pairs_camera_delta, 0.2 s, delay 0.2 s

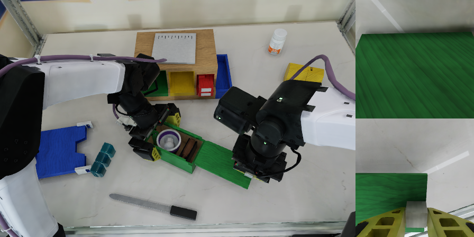R 163 120 554, 4 54 84, 89 37 -28, 18. L -29 59 653, 49 65 58, 47 -76 46, 92. Camera 619, -5 -54 -84

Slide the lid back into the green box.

R: position x=+0 y=+0 z=+0 rotation rx=+0.0 ry=+0.0 rz=+0.1 grip=-18 | L: position x=+0 y=+0 z=+0 grip=-41
